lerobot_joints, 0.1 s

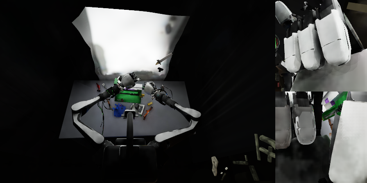R joints -29 -50 61 -36 19 -96, 532 -190 187, 48 -10 -87, -45 -88 -14, 31, tips 39 103 69, 43 46 74, 26 76 4, 40 74 -8, 53 73 -26. L joints 14 -74 74 30 -46 57, 512 -42 298, 4 -78 -62, 24 -60 77, 43, tips 36 -108 72, 35 -39 75, 20 -73 12, 33 -72 -2, 47 -71 -16. Camera -172 -18 1301, 51 -3 -86, -1 -100 2
{"right_j1.pos": -28.8, "right_j2.pos": -50.0, "right_j3.pos": 60.8, "right_j4.pos": -36.1, "right_j5.pos": 18.9, "right_j6.pos": -95.8, "right_grip.pos": 33, "right_thumb_x.pos": 39.2, "right_thumb_y.pos": 103.2, "right_thumb_z.pos": 69.1, "right_index_x.pos": 42.7, "right_index_y.pos": 45.9, "right_index_z.pos": 74.3, "right_middle_x.pos": 26.0, "right_middle_y.pos": 75.7, "right_middle_z.pos": 4.2, "right_ring_x.pos": 39.7, "right_ring_y.pos": 73.7, "right_ring_z.pos": -8.3, "right_little_x.pos": 53.0, "right_little_y.pos": 73.2, "right_little_z.pos": -26.0, "left_j1.pos": 14.5, "left_j2.pos": -74.5, "left_j3.pos": 73.8, "left_j4.pos": 29.8, "left_j5.pos": -46.1, "left_j6.pos": 57.3, "left_grip.pos": 46, "left_thumb_x.pos": 35.7, "left_thumb_y.pos": -107.6, "left_thumb_z.pos": 72.1, "left_index_x.pos": 35.5, "left_index_y.pos": -38.9, "left_index_z.pos": 74.6, "left_middle_x.pos": 19.9, "left_middle_y.pos": -72.7, "left_middle_z.pos": 11.9, "left_ring_x.pos": 33.3, "left_ring_y.pos": -71.8, "left_ring_z.pos": -2.0, "left_little_x.pos": 47.3, "left_little_y.pos": -71.2, "left_little_z.pos": -15.5}

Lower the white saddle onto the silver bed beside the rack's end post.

{"right_j1.pos": -28.9, "right_j2.pos": -50.2, "right_j3.pos": 60.6, "right_j4.pos": -35.8, "right_j5.pos": 19.1, "right_j6.pos": -96.0, "right_grip.pos": 39, "right_thumb_x.pos": 39.3, "right_thumb_y.pos": 102.6, "right_thumb_z.pos": 69.0, "right_index_x.pos": 42.7, "right_index_y.pos": 46.5, "right_index_z.pos": 74.1, "right_middle_x.pos": 26.0, "right_middle_y.pos": 75.7, "right_middle_z.pos": 4.2, "right_ring_x.pos": 39.7, "right_ring_y.pos": 73.7, "right_ring_z.pos": -8.3, "right_little_x.pos": 53.0, "right_little_y.pos": 73.2, "right_little_z.pos": -26.0, "left_j1.pos": 16.5, "left_j2.pos": -74.2, "left_j3.pos": 71.8, "left_j4.pos": 32.6, "left_j5.pos": -51.3, "left_j6.pos": 53.7, "left_grip.pos": 42, "left_thumb_x.pos": 35.7, "left_thumb_y.pos": -107.6, "left_thumb_z.pos": 72.1, "left_index_x.pos": 35.5, "left_index_y.pos": -39.1, "left_index_z.pos": 74.5, "left_middle_x.pos": 19.9, "left_middle_y.pos": -72.7, "left_middle_z.pos": 11.9, "left_ring_x.pos": 33.3, "left_ring_y.pos": -71.8, "left_ring_z.pos": -2.0, "left_little_x.pos": 47.3, "left_little_y.pos": -71.2, "left_little_z.pos": -15.5}
